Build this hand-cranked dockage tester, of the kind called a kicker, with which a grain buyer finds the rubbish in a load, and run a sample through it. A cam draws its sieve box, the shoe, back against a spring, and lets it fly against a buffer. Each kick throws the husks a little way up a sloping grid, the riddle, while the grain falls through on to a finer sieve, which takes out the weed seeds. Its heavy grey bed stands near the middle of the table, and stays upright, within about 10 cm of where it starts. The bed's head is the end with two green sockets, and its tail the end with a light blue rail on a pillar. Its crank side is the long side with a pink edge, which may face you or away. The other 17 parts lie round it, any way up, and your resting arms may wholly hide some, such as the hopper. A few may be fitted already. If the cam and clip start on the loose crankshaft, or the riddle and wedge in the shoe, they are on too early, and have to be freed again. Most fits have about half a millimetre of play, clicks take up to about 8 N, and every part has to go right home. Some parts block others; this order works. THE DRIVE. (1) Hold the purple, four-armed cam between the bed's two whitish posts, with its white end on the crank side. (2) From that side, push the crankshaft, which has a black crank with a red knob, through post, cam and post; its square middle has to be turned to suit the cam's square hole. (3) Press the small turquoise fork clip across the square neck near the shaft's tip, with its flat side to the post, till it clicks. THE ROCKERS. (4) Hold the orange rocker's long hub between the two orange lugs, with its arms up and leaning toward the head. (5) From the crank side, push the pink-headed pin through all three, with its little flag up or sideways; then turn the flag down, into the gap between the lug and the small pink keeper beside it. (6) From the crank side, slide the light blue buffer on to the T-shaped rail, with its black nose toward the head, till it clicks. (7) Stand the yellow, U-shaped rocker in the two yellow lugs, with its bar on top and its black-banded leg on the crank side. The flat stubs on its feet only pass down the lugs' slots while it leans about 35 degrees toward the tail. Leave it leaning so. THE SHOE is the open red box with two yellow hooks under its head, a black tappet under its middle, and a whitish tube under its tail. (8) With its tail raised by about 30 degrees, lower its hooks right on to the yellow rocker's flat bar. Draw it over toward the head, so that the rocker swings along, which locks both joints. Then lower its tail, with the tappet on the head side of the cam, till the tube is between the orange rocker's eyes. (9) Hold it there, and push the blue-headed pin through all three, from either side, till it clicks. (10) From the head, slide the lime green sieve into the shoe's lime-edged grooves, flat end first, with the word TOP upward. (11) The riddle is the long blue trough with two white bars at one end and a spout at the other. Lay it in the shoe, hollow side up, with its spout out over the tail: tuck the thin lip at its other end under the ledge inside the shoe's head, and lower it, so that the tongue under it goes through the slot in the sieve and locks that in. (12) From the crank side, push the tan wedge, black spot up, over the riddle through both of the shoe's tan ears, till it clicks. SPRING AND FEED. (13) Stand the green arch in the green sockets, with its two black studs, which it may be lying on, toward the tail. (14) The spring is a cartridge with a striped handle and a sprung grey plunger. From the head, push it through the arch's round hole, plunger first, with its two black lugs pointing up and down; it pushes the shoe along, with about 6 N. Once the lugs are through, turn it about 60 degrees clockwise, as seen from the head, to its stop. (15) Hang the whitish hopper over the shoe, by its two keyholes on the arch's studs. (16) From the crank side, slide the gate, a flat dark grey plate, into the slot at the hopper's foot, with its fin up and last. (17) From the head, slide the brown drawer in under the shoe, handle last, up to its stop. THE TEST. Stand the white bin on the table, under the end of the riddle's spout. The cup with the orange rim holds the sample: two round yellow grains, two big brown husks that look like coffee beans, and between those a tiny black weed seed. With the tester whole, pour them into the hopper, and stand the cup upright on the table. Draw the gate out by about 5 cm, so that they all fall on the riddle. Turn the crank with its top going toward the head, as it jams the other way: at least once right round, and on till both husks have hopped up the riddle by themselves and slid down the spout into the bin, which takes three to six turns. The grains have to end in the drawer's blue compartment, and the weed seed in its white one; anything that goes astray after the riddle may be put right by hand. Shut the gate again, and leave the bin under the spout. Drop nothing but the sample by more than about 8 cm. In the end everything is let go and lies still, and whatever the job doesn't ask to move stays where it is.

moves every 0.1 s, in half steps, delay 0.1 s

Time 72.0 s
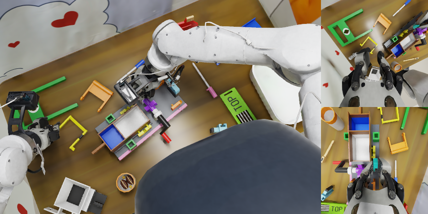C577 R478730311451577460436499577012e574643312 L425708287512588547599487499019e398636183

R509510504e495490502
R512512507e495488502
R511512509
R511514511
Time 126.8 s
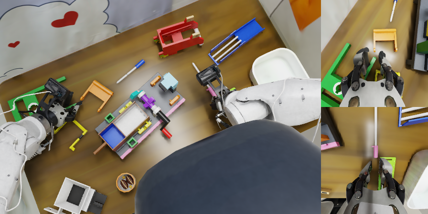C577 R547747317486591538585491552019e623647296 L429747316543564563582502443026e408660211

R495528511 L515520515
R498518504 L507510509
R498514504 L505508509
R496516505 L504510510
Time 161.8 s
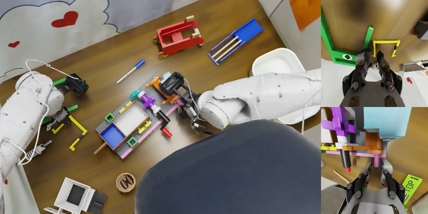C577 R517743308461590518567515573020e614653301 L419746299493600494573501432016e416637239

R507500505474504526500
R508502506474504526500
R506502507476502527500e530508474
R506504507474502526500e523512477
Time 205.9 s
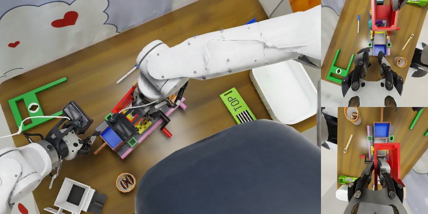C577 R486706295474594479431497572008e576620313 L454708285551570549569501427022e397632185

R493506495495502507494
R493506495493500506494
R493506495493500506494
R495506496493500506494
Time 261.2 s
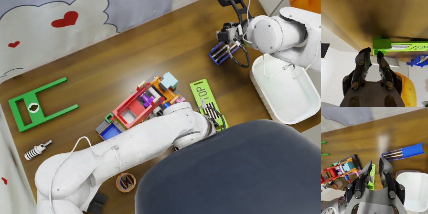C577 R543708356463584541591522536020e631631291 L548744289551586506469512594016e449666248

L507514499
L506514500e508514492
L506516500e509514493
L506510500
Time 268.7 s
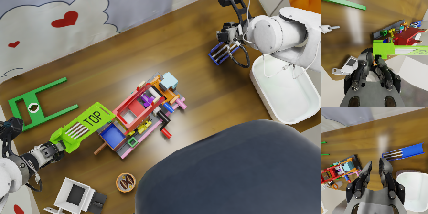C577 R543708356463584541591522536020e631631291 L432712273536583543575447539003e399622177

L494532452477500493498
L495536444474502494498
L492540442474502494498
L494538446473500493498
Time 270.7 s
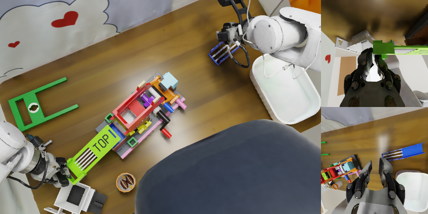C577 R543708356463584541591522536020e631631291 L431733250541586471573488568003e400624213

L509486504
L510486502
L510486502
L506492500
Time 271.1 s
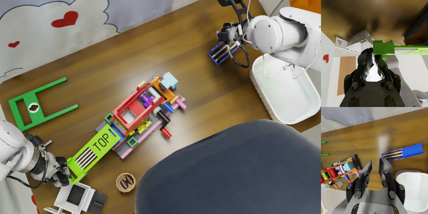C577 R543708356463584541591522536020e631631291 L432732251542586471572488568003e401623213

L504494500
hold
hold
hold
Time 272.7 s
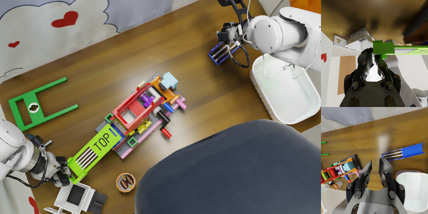C577 R543708356463584541591522536020e631631291 L433731251543585470572487568003e401623213

hold
hold
hold
hold
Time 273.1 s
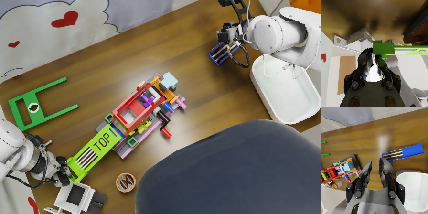C577 R543708356463584541591522536020e631631291 L433731251543585470572487568003e401623213

hold
hold
hold
hold
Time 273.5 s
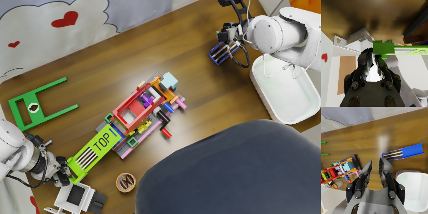C577 R543708356463584541591522536020e631631291 L433731251543585470572487568003e401623213

hold
hold
L506500502498500499498
L508498506496500500498
L505498504
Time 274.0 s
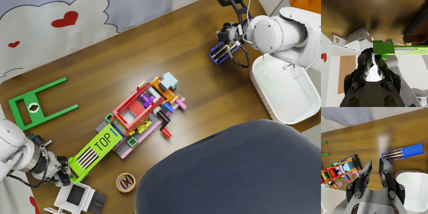C577 R543708356463584541591522536020e631631291 L433731251543585469572488568003e401623214

L505498509
L508498512
L508498512
L504500510
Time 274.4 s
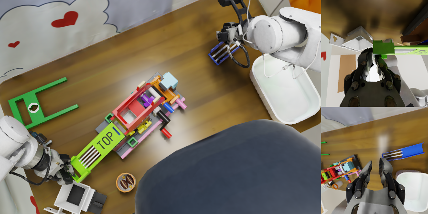C577 R543708356463584541591522536020e631631291 L435730252543585468572489568003e402623216

L503500508
L504500510
L506498511
L508498512
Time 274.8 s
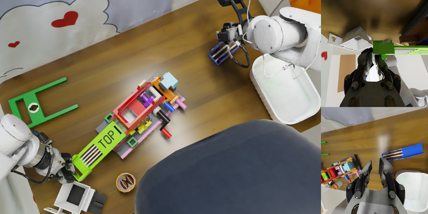C577 R543708356463584541591522536020e631631291 L436730253543585468572489568003e402623217

L508500512
L509498515
L509498515
L507498514
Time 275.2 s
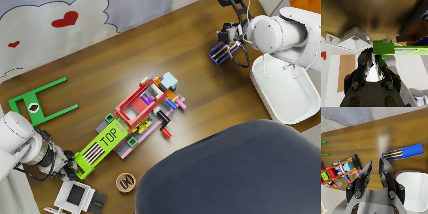C577 R543708356463584541591522536020e631631291 L438730255543585468572489568003e403623218

L509498515
L509498515
L509498515
L509498515
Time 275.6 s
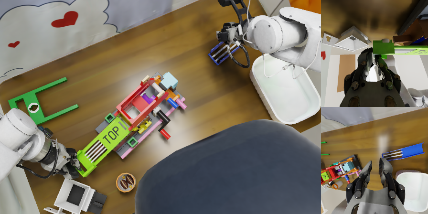C577 R543708356463584541591522536020e631631291 L440730256543585468572489568003e403623220

L510498517
L500500500500500500498
L500500500
hold
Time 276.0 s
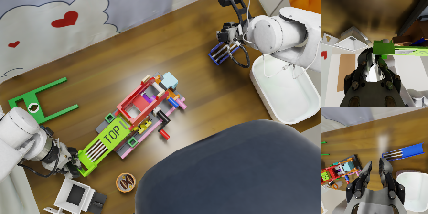C577 R543708356463584541591522536020e631631291 L440730256542585467573490568003e404623221

hold
hold
hold
hold
hold
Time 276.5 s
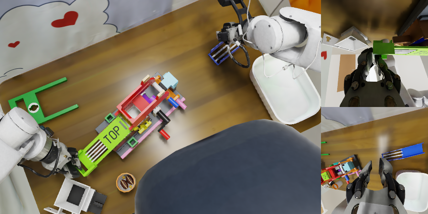C577 R543708356463584541591522536020e631631291 L440730256542585467573490568003e403623221

hold
hold
hold
hold
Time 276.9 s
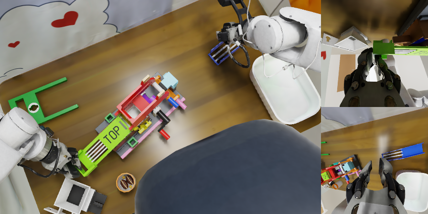C577 R543708356463584541591522536020e631631291 L440730256542585467573490568003e403623221

hold
L496498498
L493496495
L493496495
L495500496
L495502496
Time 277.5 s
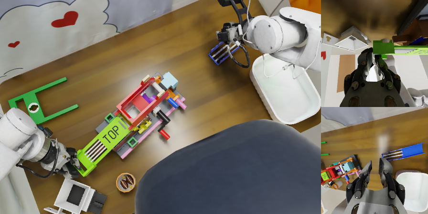C577 R543708356463584541591522536020e631631291 L439729256543585468572489568003e403623220

L495502496
L495500496
L495500496
hold
hold
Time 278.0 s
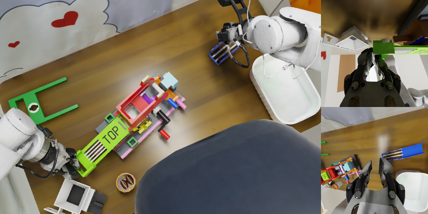C577 R543708356463584541591522536020e631631291 L439729256543585468572489568003e403623220

L504500502
L507500505
L510498508
L512498512
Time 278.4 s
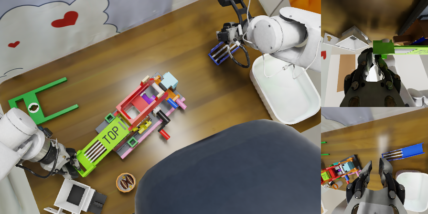C577 R543708356463584541591522536020e631631291 L439729256542585467572490568003e403623220

L514498512
L515498515
L500500500500500500498
L500500500
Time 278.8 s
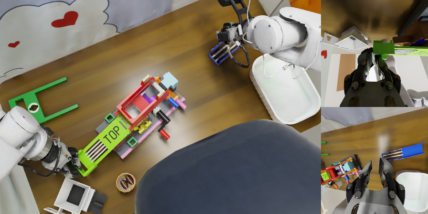C577 R543708356463584541591522536020e631631291 L440730256541585466573492568003e404623221

hold
hold
hold
hold
hold
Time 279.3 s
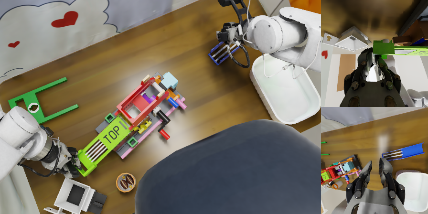C577 R543708356463584541591522536020e631631291 L440730256541585467573492568003e404623221

hold
hold
hold
hold
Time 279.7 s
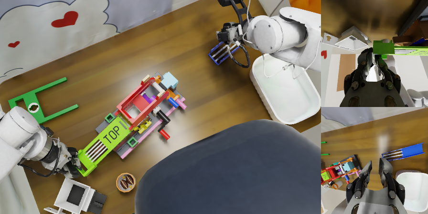C577 R543708356463584541591522536020e631631291 L440730256541585467573491568003e404623221

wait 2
L496498498
L493496495
L493496495
L495500496
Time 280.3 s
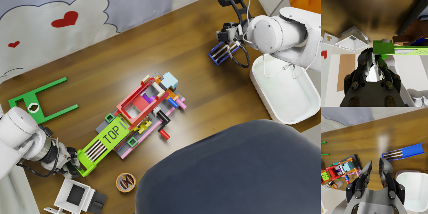C577 R543708356463584541591522536020e631631291 L439729256542585467572491568003e404622221

hold
hold
hold
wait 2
L501500503503502499498
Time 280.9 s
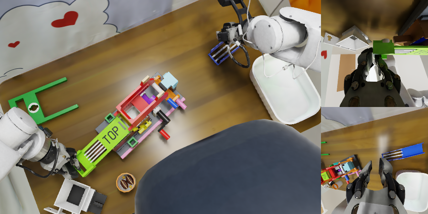C577 R543708356463584541591522536020e631631291 L439729256542585467573491568003e403622221

L506498507
L510498508
L512496512
L511496511
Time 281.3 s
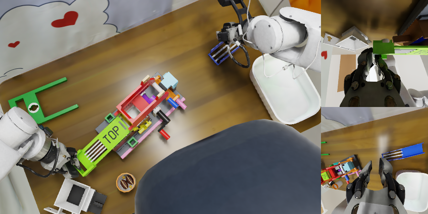C577 R543708356463584541591522536020e631631291 L439729257542585467573490568003e404622221

L512496512
L500500500500500500498
hold
hold
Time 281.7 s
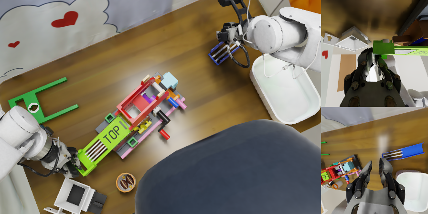C577 R543708356463584541591522536020e631631291 L439729257541585467573491568003e404622221

hold
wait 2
L499500497
L494500493501498498498
L496502494
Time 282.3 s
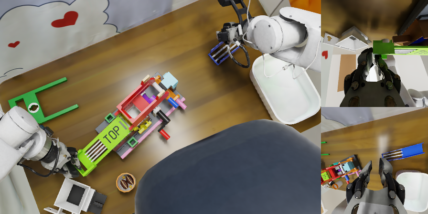C577 R543708356463584541591522536020e631631291 L439729256541585467573490568003e404622221

L497502497
hold
hold
hold
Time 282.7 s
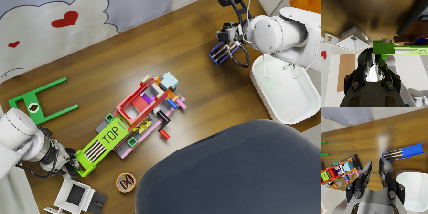C577 R543708356463584541591522536020e631631291 L439729256542585468573490568003e403622220

L504500502
L508500506
L510500508
L511498509
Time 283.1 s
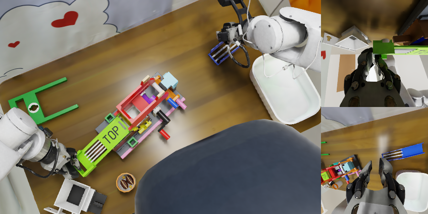C577 R543708356463584541591522536020e631631291 L439729256542585467572490568003e403622221

L512498514
L515496517
L500500500500500500498
L500500500
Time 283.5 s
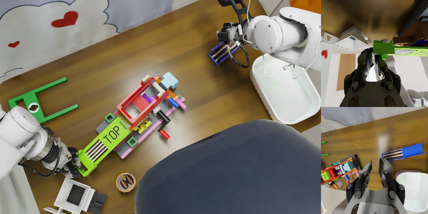C577 R543708356463584541591522536020e631631291 L440730256541585466573492568003e404622222

hold
hold
hold
hold
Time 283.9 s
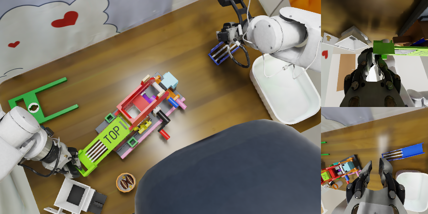C577 R543708356463584541591522536020e631631291 L440730256541585466573492568003e404622222

hold
hold
hold
hold
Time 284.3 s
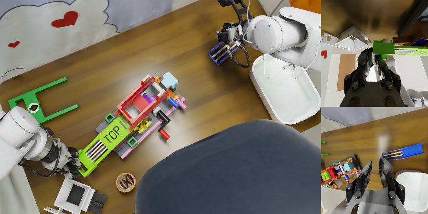C577 R543708356463584541591522536020e631631291 L440730256541585466573492568003e404622222

hold
hold
hold
hold
hold
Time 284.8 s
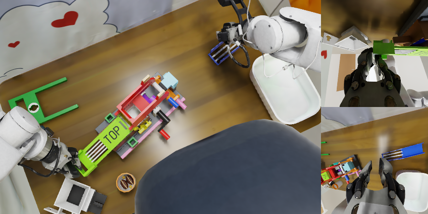C577 R543708356463584541591522536020e631631291 L440730256541585466573492568003e404622222

hold
hold
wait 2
L496498498
L493498497
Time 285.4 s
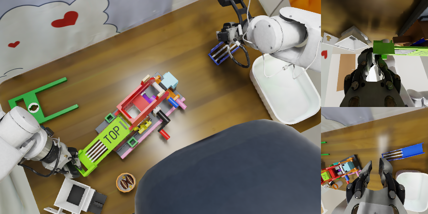C577 R543708356463584541591522536020e631631291 L440730256541585467573492568003e404622222

L493498497
L495500496
L496500498
hold
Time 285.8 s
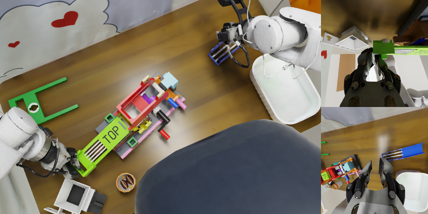C577 R543708356463584541591522536020e631631291 L439729256542585467572491569003e404622221

hold
hold
L502500501502502501498
L505498504
L510498508
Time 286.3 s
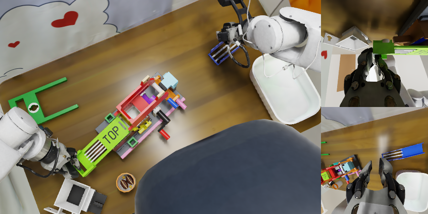C577 R543708356463584541591522536020e631631291 L439729256541585467573491568003e404622221

L511498511
L509498510
L500500500
L500500500500500500498
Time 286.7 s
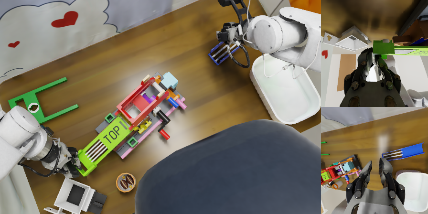C577 R543708356463584541591522536020e631631291 L440729257541585466573492568003e404622222

hold
hold
hold
hold
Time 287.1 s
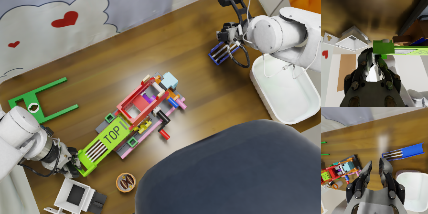C577 R543708356463584541591522536020e631631291 L440729256541585467573492568003e404622221

L492506492
L484510487
L484508487
L486506488
L486506488
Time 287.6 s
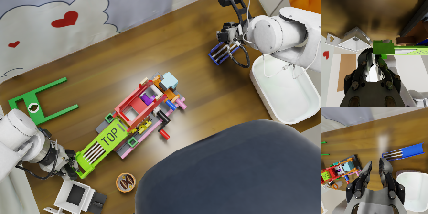C577 R543708356463584541591522536020e631631291 L438731255541585467573492568003e403622221

L486506486
L488506488
L487500490503498499498
L485494489504496500498
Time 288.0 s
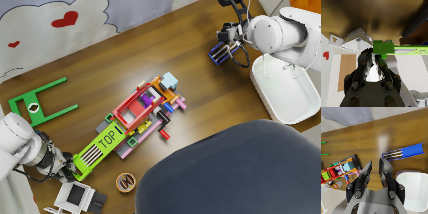C577 R543708356463584541591522536020e631631291 L436731253541585467573491568003e403622219

L490494492
L497498497
hold
L497502497
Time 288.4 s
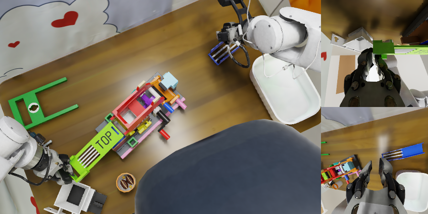C577 R543708356463584541591522536020e631631291 L434730252542585469572490569003e402621216

L497502497
L497502497
hold
hold
